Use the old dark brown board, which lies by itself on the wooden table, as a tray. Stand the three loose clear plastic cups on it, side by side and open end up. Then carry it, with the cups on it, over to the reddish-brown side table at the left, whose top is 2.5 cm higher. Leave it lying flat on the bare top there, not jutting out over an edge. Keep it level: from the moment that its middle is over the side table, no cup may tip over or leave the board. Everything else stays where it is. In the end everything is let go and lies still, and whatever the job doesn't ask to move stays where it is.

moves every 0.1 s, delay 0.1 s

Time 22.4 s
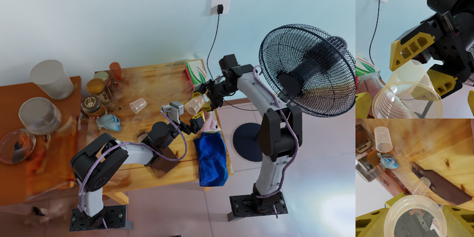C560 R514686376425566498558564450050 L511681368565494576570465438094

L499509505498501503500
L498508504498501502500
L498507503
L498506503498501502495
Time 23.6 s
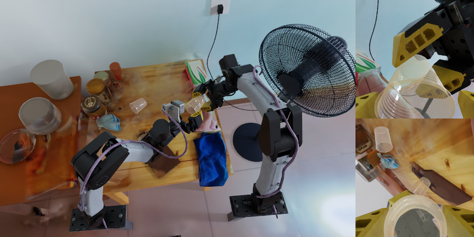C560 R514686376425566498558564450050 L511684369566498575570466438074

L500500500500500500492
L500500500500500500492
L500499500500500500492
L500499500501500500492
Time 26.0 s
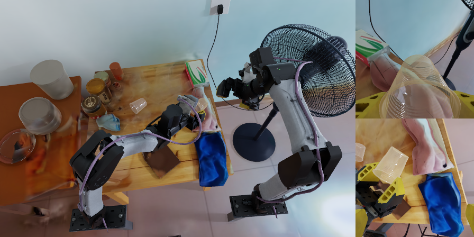C560 R545667364462588528590542488094 L515693374562535570577491437059

R548494476520491465500 L471525478484512541500
R542494483518492469500 L466521473483513540500
R531499491513494476500 L459515465482515539500
R523502497508496482500 L454510460480516538500
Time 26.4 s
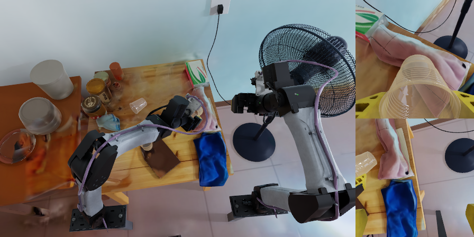C560 R559662354486587547599514503094 L510699371550565557569510428059

R514505502504498488500 L448504453479518537500
R508506505502499493500 L443498448477519536500
R505507504500499496500 L438493440475520535500
R503506504 L434487435474520534500
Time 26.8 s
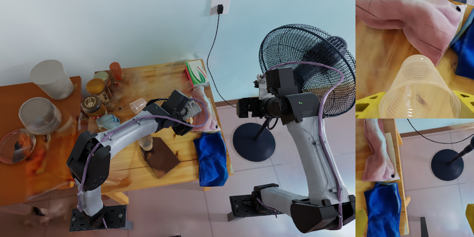C560 R563661354494585552600503507094 L500700362533587537551516416059

R502506503 L436483435475519530500
R501506503 L439480438476517526500
R501506502 L449482448480513520500
R501504502 L459483458483509515500
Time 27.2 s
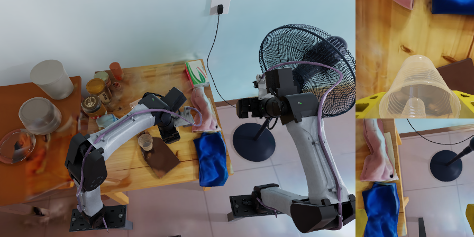C560 R563662354495585552600501508094 L487696348513598514531509405059

R500503501 L470487470488505510500
R500502501 L479488479492502506500
R500502501 L484490484494500504500
L487490487496500503500
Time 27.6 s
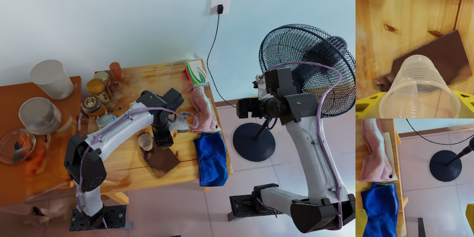C560 R563663354495585552600501508094 L481695342506600505525503403059

L488489488496499502500
L489489489497499502500
L491490490497499501500
L493493493
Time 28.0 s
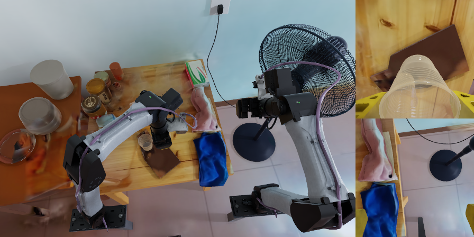C560 R563663354495586551600501508094 L480694341504600503524502403059

L496497495
L498501497
hold
hold
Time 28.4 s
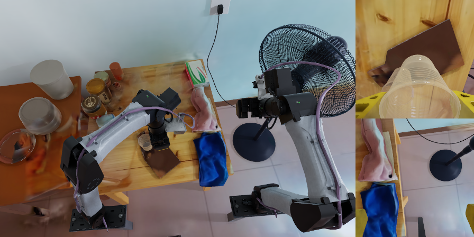C560 R563663354495586551600501508094 L478692339504600501525500403059

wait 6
L501507502500500501500
L501512503499500501500
L499527502
L496542499498500503500
L496550499498500503500
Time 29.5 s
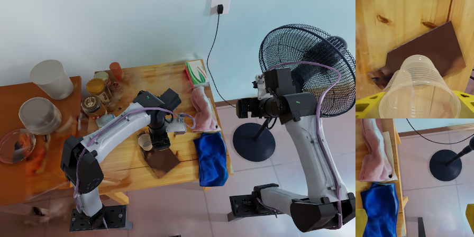C560 R563663354495586551600501508094 L478695339504600501525500403059

L499547503
L503540507
L504537507
L503529507
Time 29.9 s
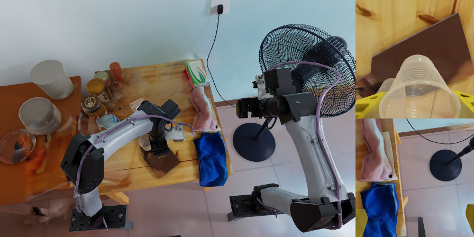C560 R563663354495586551600501508094 L477708337502600499525499403059

L502524506
L500517504
L499514502
L497513500
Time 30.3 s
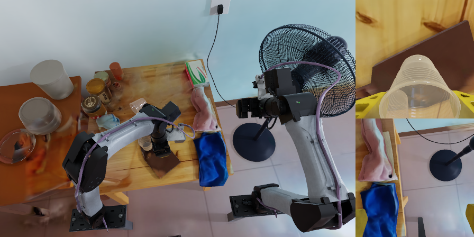C560 R563663354495586551600501508094 L478711339504600501525500403059

L496513499498500503500
L496512499498500503500
L496512499497500503500
L496510499498500503500
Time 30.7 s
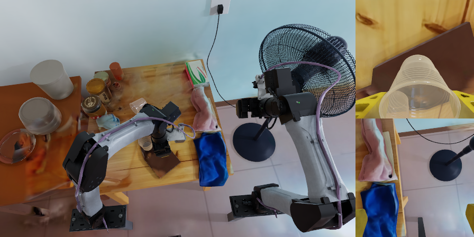C560 R563663354495586551600501508094 L478712339504600501525500403059

L497507499
L498502500
hold
hold
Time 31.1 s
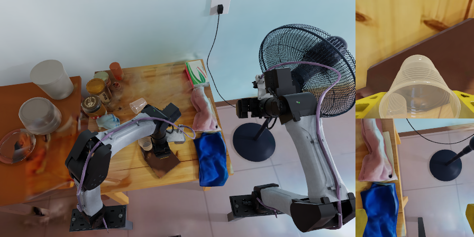C560 R563663354495586551600501508094 L478715338502600499525499403059

L499500501500500500535
L499500501500500500535
L500500501500500500521
hold
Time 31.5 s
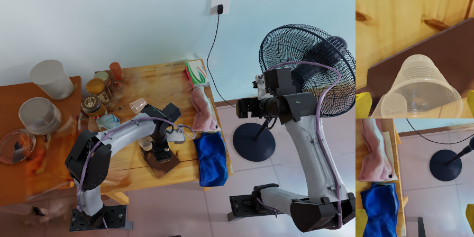C560 R563663354495586551600501508094 L477715339502600499525499403093

L500492500
L500484500
L498469510502497495500
L497455521503494490500
L488450544508487479500
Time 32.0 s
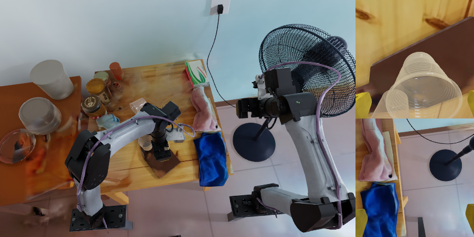C560 R563663354495586551600501508094 L477712340503600499527499404094

L482448560512483470500
L473461569518482465500
L470476574523483462500
L468494566526487465500
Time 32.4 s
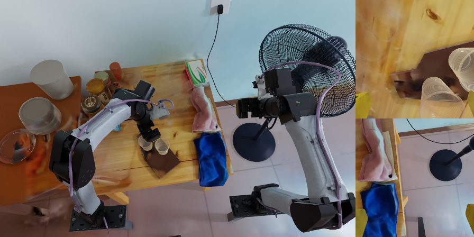C560 R563663354495586551600501508094 L464703359524596513548500412094

L467501563529490468500
L468500558533494472500
L468495556537496475500
L473490549536498480500
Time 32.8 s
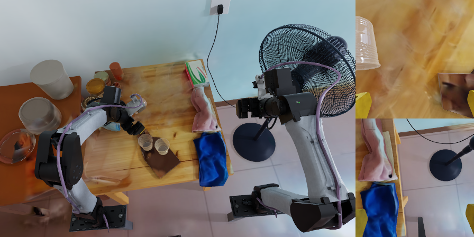C560 R563663354495586551600501508094 L446713372541584536564501424094

L477488542534500484500
L487487533528502489500
L492488524523503492500
L500485517517504494500
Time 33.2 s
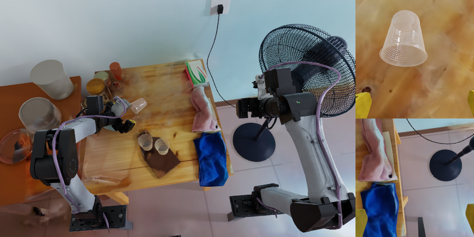C560 R563663354495586551600501508094 L435717380546568556570511429094

L505483513513504495500
L507484510510504496500
L507487506507503497500
L506490504505503497500
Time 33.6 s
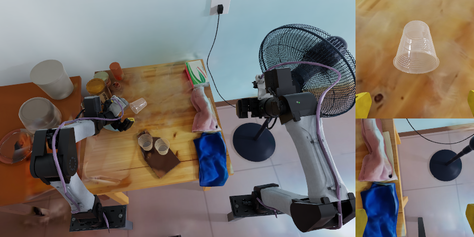C560 R563663354495586551600501508094 L434715383548562562570516430094

L506491503504503497500
L505492502504503498500
L504495502503502499500
L502497501
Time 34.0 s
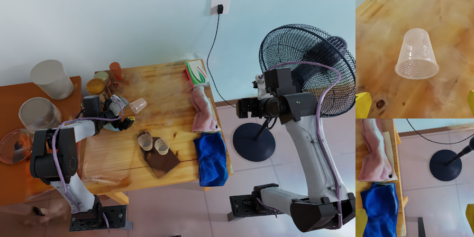C560 R563663354495586551600501508094 L435714384551559563569517429094

L501498500
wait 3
L502503504
L504507508
L510516517
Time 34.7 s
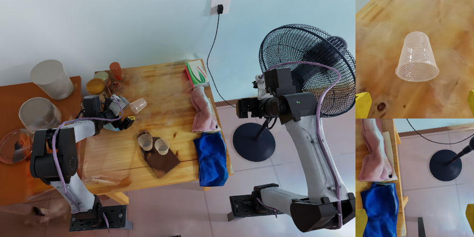C560 R563663354495586551600501508094 L435714384551558563568517429094

L516524525500500500500
L519522529
L517516530
L510507526503497500500
